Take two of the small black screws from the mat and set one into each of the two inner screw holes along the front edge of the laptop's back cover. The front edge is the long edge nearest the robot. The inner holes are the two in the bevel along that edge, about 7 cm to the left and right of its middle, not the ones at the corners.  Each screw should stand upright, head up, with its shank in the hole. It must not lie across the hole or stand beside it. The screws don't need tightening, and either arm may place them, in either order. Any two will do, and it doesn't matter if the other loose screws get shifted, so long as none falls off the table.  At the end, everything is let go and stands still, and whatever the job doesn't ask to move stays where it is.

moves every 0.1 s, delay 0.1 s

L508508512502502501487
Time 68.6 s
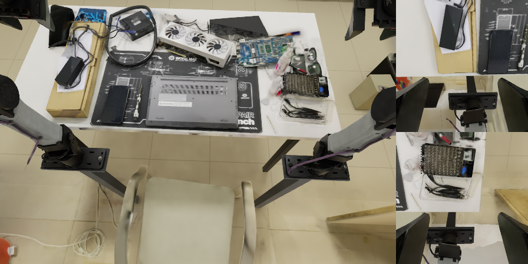C565 R614615374502588547600498499087 L393615380504588546600499495087

L515516524503505501487
L529529539506508501480
L538534549510508501487
L546539552512508501479
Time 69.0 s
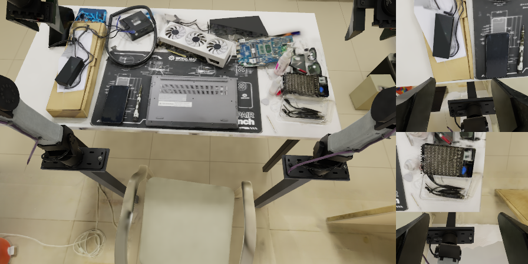C565 R614615374502588547600498499087 L400622385508589546599499486066

L551537553515507501487
L555536548517507499480
L558537543517506498487
L561538534517506497479
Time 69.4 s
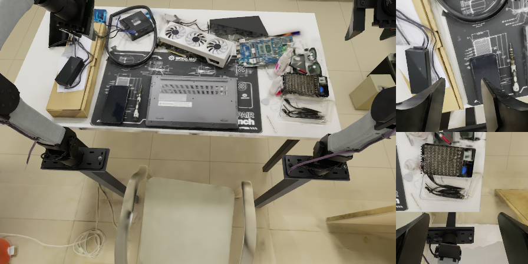C565 R614615374502588547600498499087 L421641396516585550595501470037

L564536528518506495487
L564535518518506494485
L563532512518505492492
L555525508516504492495
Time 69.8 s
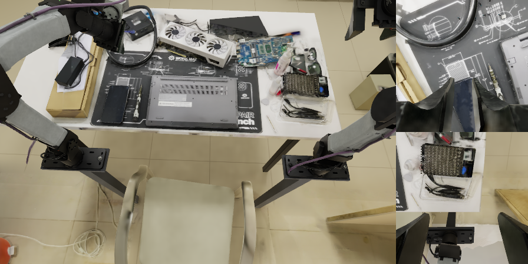C565 R614615374502588547600498499087 L441657396525580555590502457018

L549519505515503491500
L538511506513501492500
L530507504512500492500
L518500508509498494500
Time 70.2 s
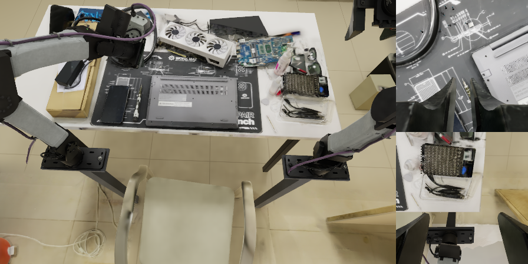C565 R614615374502588547600498499087 L453665393533574559587501451018

L509495509507497495500
L505492511506496496500
L503494508504496497500
L501496506503497498500
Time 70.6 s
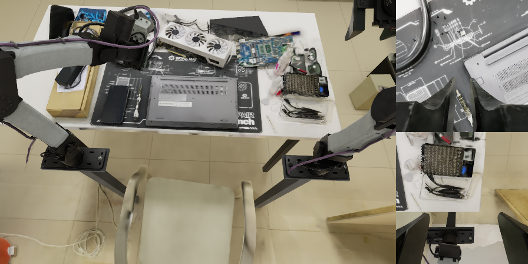C565 R614615374502588547600498499087 L456666394535570562587500451018

L501497505502497499500
L501498504502498499500
L500499502
hold
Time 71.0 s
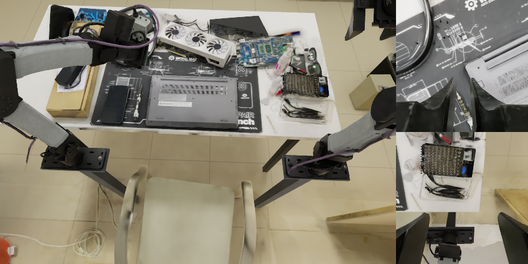C565 R614615374502588547600498499087 L457665395535568565588500453018

hold
hold
hold
L505503514493497502500
L510505528486494504500
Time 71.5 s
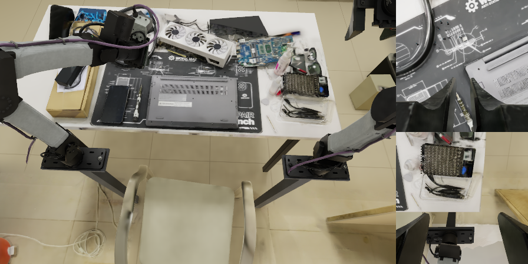C565 R614615374502588547600498499087 L457665396534568565588500453018

L513513548475488508500
L509519556467484510500
L501533542460481513500
L494547518455482515500
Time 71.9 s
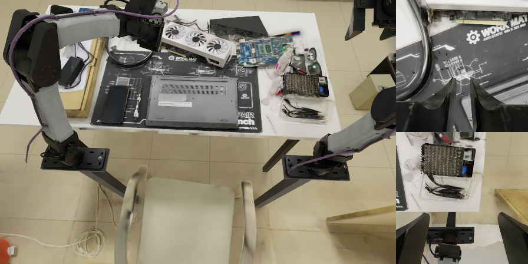C565 R614615374502588547600498499087 L466669416525580555593497463018

L485552492460486513500
L480550480468490511500
L472535475476492508500
L474520486484494504500
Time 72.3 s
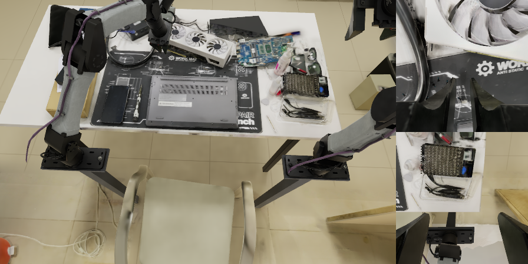C565 R614615374502588547600498499087 L467685424509594533597499477018

L481506491490496501500
L487500493493498500500
L492498491493499500500
L495499490493500500500
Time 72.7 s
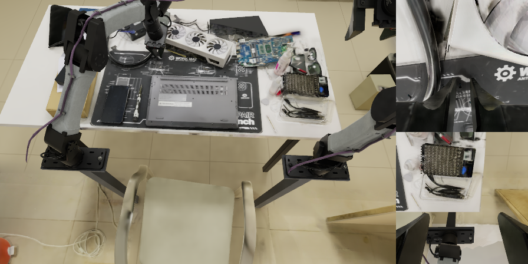C565 R614615374502588547600498499087 L462689424505596528598500481018

L495499490493500500500
L495499490493500500500
L494499490494499501500
L494502491495499501500
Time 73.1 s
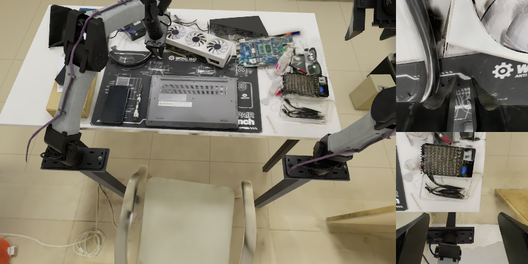C565 R614615374502588547600498499087 L463688423506596527598499481018

L494503492496499501500
L497503495497500501500
L498503497
L499502498
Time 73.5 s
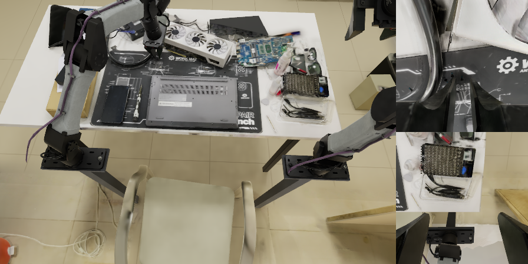C565 R614615374502588547600498499087 L461688421505597523598499482018

hold
L501498502
L501498502
L501498502
L501498502
L501498502
L501498502
L501498502
L501498501
L501498501
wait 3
L501500500
L501501500
L500503500
L500504499499500501500
L500504499
L500504499
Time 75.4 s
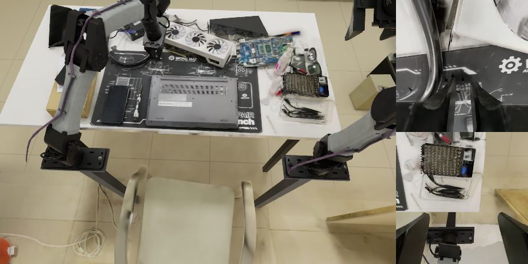C565 R614615374502588547600498499087 L461689421505597522598499482018

L500504499
L500506498
L500506498
L500505498
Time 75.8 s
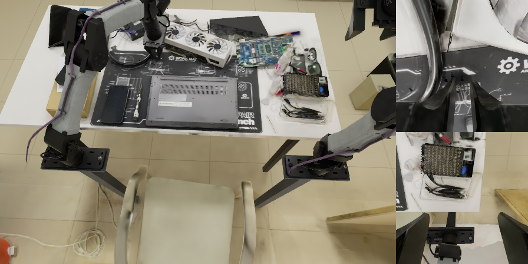C565 R614615374502588547600498499087 L461688421505597523598499482018

L499504497
L499502498
hold
L499501498
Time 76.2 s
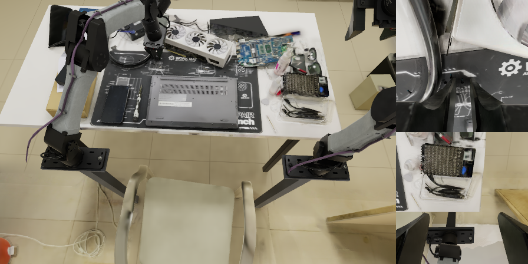C565 R614615374502588547600498499087 L461690421505597522598499482018

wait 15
L500494500501500499500
L500488501502500499500
L503489500
L506489498502502499500
L506490498
L504490499
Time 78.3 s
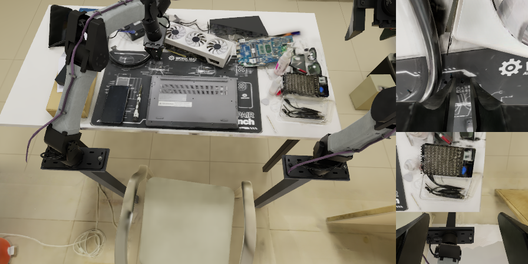C565 R614615374502588547600498499087 L461690421505597522598499482018

L503490500
L502490501502500499500
L501491502
L500491502
L499491502
L500492502
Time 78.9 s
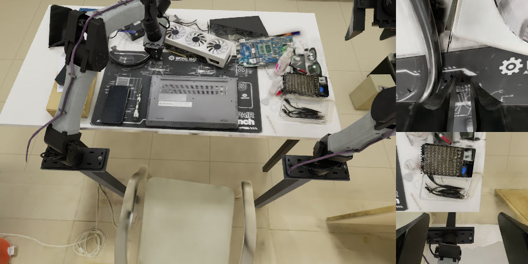C565 R614615374502588547600498499087 L461690421505598522598499482018

L500492503
L501492503
L501492503
L501492502
L501492502
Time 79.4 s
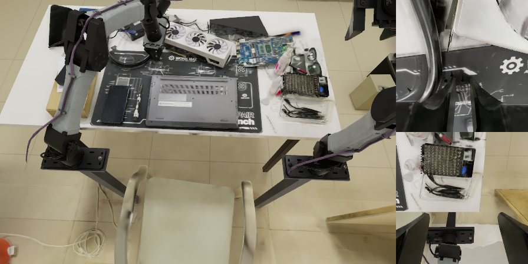C565 R614615374502588547600498499087 L461690420504598521598499482018

L501492503
L502492504
L502492504
L502492504
L502492504
L502493504
L502493504
L502493504
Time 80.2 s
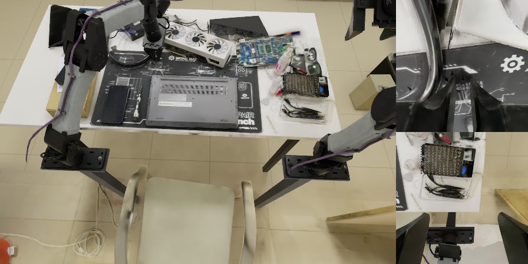C565 R614615374502588547600498499087 L461689420504598521598499482018

L502495503
L501497502
L501499502
L501499502
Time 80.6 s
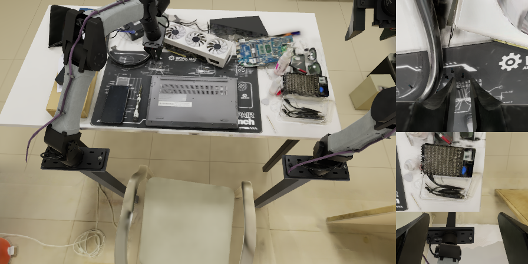C565 R614615374502588547600498499087 L461688420505597522598499482018

L501499502
L501499502
L501499502
L501499502
L501499501
L501499501
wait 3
L503499500
L506500498
L506500498500501500500
L503501498
L502502499
L499503500
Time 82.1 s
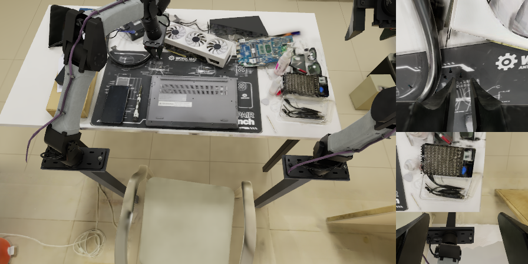C565 R614615374502588547600498499087 L462687421506597523598499481018

L498503500499499500500
L497504500
L497505499
L498506499
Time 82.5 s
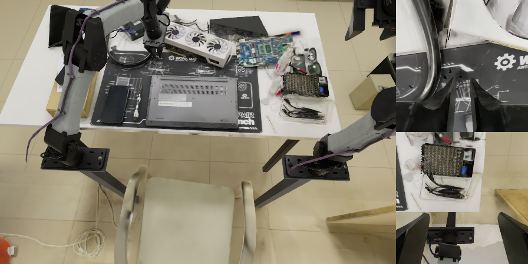C565 R614615374502588547600498499087 L462687421506597524598499481018

L498506499
L498506499
L498506499
L498506499
L498506499
L498505499
L498505499
L498505499
L499505498
L499505498
L500505498
L500505498
L500505498
L500505498
L500505498
L499505498
L499504498
L499504498
L499504498
L499504498
L499504499
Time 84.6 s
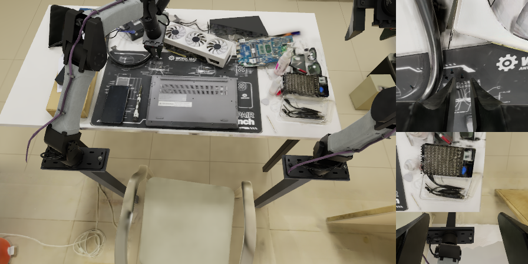C565 R614615374502588547600498499087 L461687421506597524598499481018

L500503499
L500502499
hold
hold
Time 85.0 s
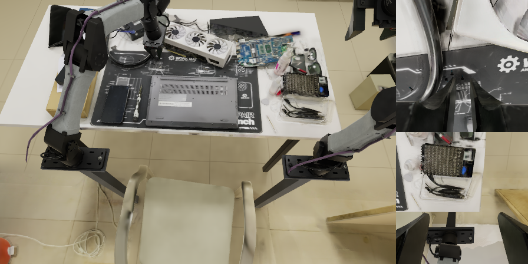C565 R614615374502588547600498499087 L461688421505597523598499481018

hold
L500501499499500501500
L500503499
L500505499
L500504499499500500500
L501502500
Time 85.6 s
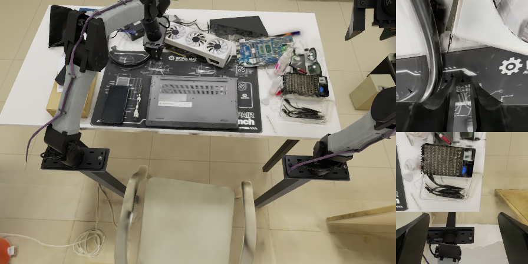C565 R614615374502588547600498499087 L461689421505597522598499481018

hold
hold
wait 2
L500501500500500500494
L500501500500500500494
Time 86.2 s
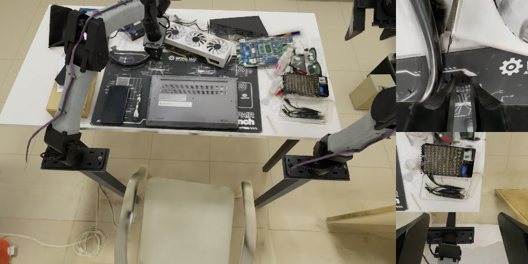C565 R614615374502588547600498499087 L461690421505597522598499481017

L500501500500500501491
L499501500500500501493
L499500501500500501494
hold
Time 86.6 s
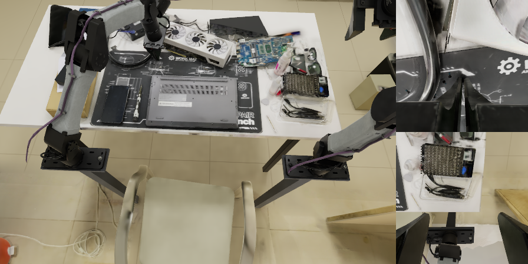C565 R614615374502588547600498499087 L462690421506598521598498481003

hold
hold
L499500501500500501504
hold
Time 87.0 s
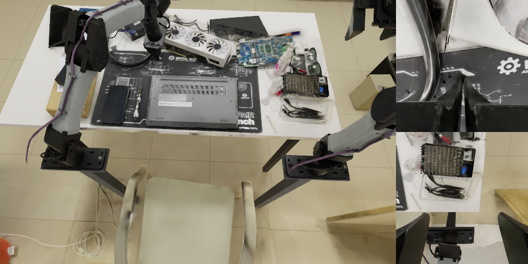C565 R614615374502588547600498499087 L462690421506598521598498481003

hold
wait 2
L499492501502497500500
L500484502503495499500
L500484500502487498500
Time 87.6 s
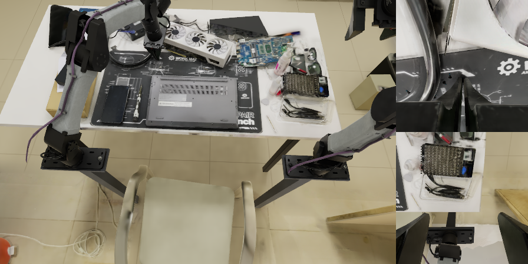C565 R614615374502588547600498499087 L462690421505598521598498482003

L500484499501480498500
L501483498500474497500
L502482497500471497500
L502483497500470496500
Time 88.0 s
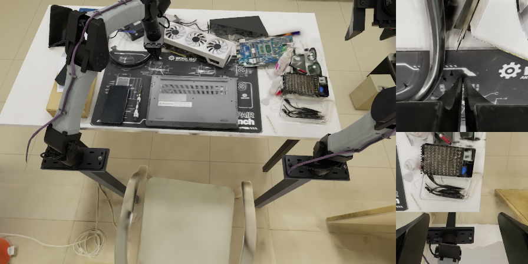C565 R614615374502588547600498499087 L461689421502598522600499498003

L501486496499469497500
L501487496499469497500
L501486497499469497500
L501489497499469498500
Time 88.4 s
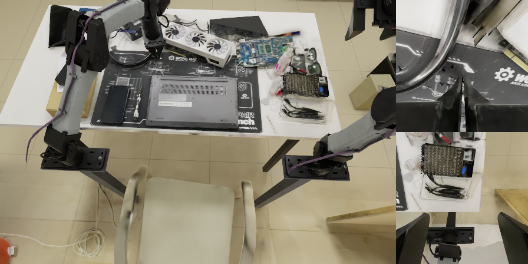C565 R614615374502588547600498499087 L462687420497598521597497526003

L500491497499469498500
L498492496499468498500
L498492496499468499500
L497492497500468499500
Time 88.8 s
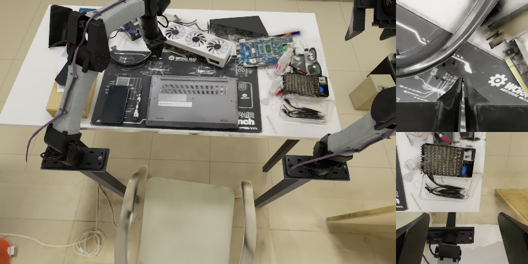C565 R614615374502588547600498499087 L462687420492598519586497552003

L497492499500468499500
L496493498500469500500
L495494499500469500500
L493497498500468501500
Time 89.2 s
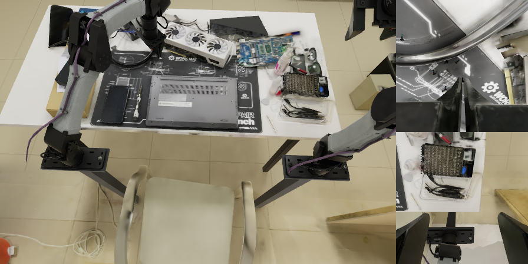C565 R614615374502588547600498499087 L461687421487598516568497573003

L492499497500469502500
L493497497500476502500
L494497497499484501500
L495498496499490501500
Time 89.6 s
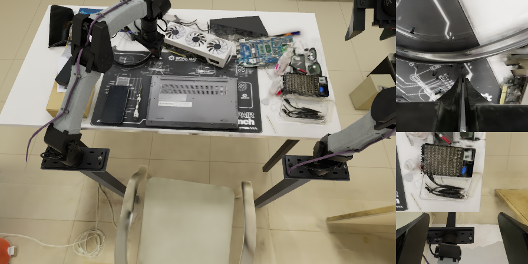C565 R614615374502588547600498499087 L460689421481597512546498589003

L496499496498493501500
L495501495498494501500
L496500495497495501500
L496499495498496501500
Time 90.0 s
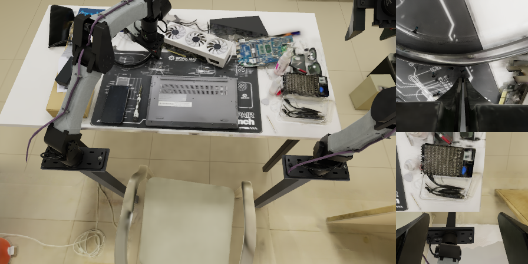C565 R614615374502588547600498499087 L460690421480597511543498590003

L496499495498497501500
L496499495498497501500
L496499495498497501500
L496499495498497501500
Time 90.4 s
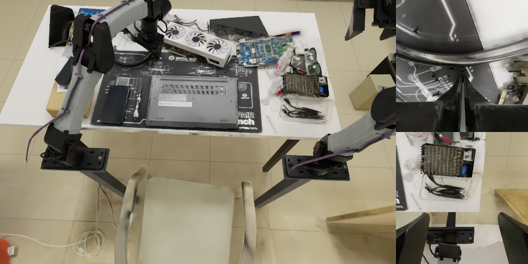C565 R614615374502588547600498499087 L460690421480597511542498591003

L496499495
L496499495
L496499495
L496499495
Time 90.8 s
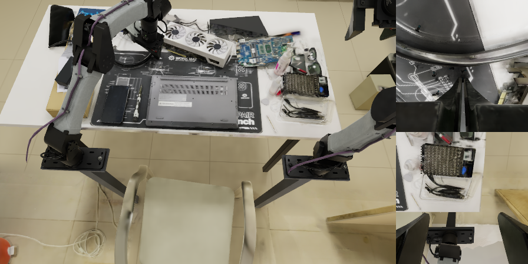C565 R614615374502588547600498499087 L460690421480597511540498592003

L497499496
L497499496
L497499496
hold
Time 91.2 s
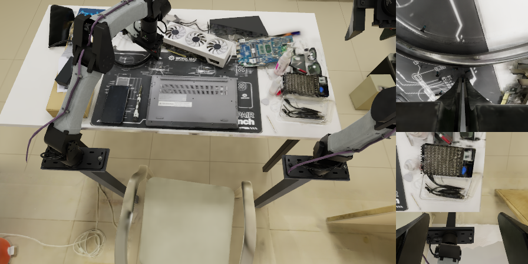C565 R614615374502588547600498499087 L459690419478597508539501592003

L502499502
L503499504
L503499504
L503500504
L503500504
L503500504
L503499504
L503500504
L503500504
L503500504
L503500503
L503500503
L502500503502501499515
L502500502501500499515
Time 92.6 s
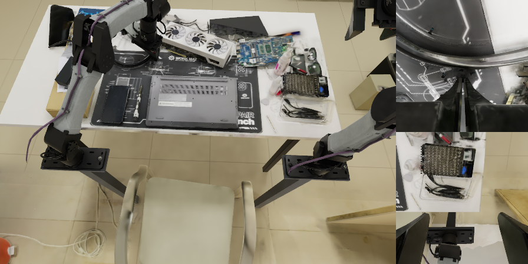C565 R614615374502588547600498499087 L458690419478597507540502592006

L502500503501500499511
L503500503
hold
hold
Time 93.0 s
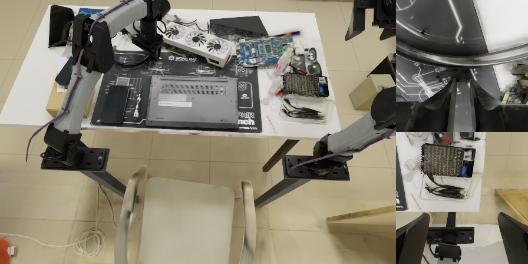C565 R614615374502588547600498499087 L459690420479597509540500592017

L500497498500500500500
L501494499
L501490500501500499500
L501486501502500499500
L501486501
L501486500
L501486500
L501486501
L501486500
L501486500
L501487500
L501487501
L500487501
L500488501
L500491500
L500495499
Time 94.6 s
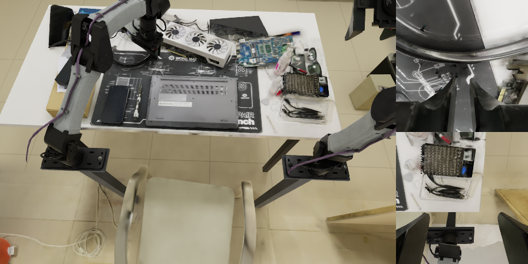C565 R614615374502588547600498499087 L459687421480597511540498592017

hold
L499501498
hold
hold
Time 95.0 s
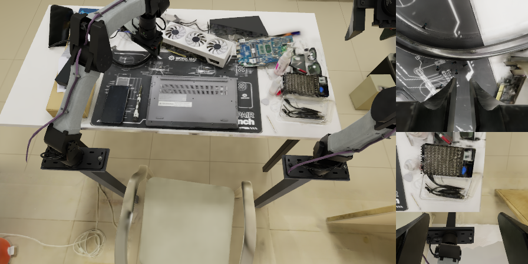C565 R614615374502588547600498499087 L459686420480597511540497592017

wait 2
L501486502503501498500
L503471504506502497500
L504468498503517497500
L505472492500531499500
L504484486495543501500
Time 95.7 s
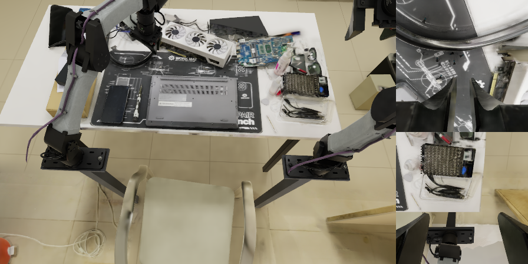C565 R614615374502588547600498499087 L460679421483597516545493589017

L504494482492549503500
L504499481490553503500
L504499481490555503500
L503499483491555502500
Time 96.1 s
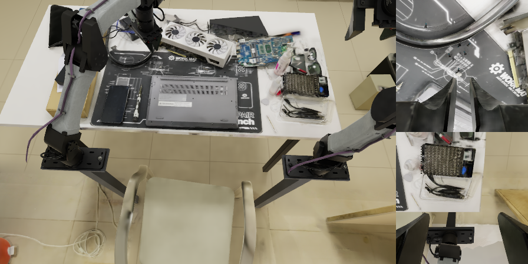C565 R614615374502588547600498499087 L459676417487598517582501557017

L502500485491556502500
L501500488492556502500
L501500489492556502500
L501500492493556501500
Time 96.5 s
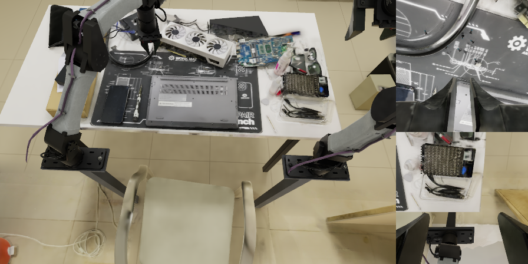C565 R614615374502588547600498499087 L458675414490598515598507516017

L501501493493556501500
L502501496493556500500
L502502497494557500500
L504503499494557500500
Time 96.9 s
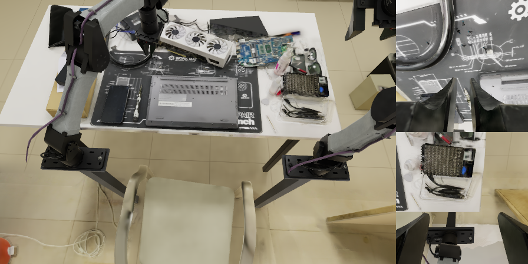C565 R614615374502588547600498499087 L456675412494599512591510459017

L506504500494557499500
L508505501495557499500
L510506502495557499500
L513507502495557499500
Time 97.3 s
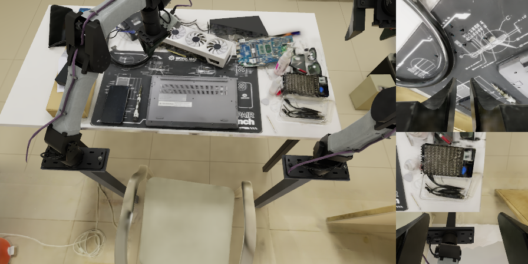C565 R614615374502588547600498499087 L456675413498600510558509419017

L515508502495557498500
L518510502495557498500
L520513502495556498500
L521517501495554498500
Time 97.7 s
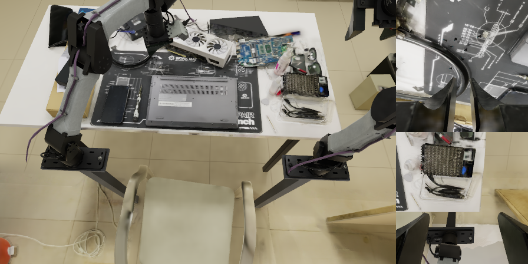C565 R614615374502588547600498499087 L459675415502600507510507401017

L522521500494553498500
L518532502493541498500
L513544505492530499500
L505548507493517499500
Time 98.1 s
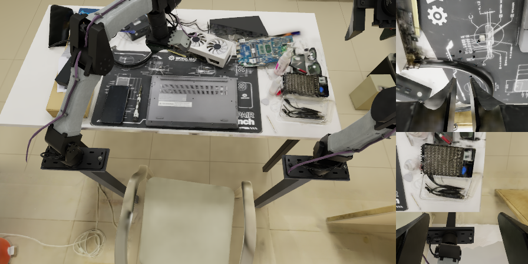C565 R614615374502588547600498499087 L463675416505600504469506405017

L499549508493509499500
L499540506495504499500
L500534505496502498500
L502534502495501498500
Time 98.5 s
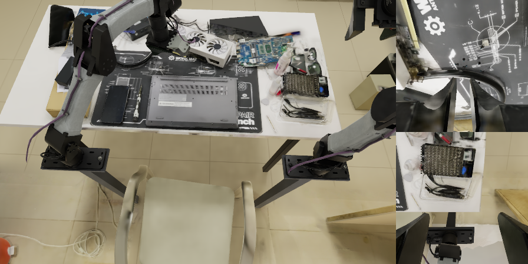C565 R614615374502588547600498499087 L463679418504600502463504407017

L503534500495502499500
L504533500495502499500
L504533500495501499500
L503530499495501499500
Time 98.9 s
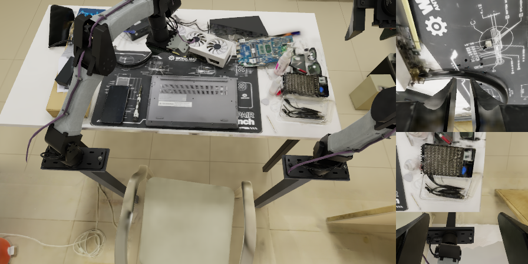C565 R614615374502588547600498499087 L463681418504600502462503407017

L501520499496501499500
L501507500
L501499502
L501497501
